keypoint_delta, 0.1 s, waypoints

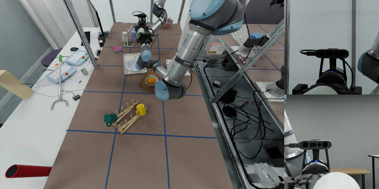R -11 532 1121, -5 -5 -100, -100 0 5, 62. L 18 529 1036, -4 -1 100, 100 0 4, 33. Camera 914, -1 82 57, 100 1 0

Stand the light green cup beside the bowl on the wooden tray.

R500500500461501503541501499 L501501507494500500503501500
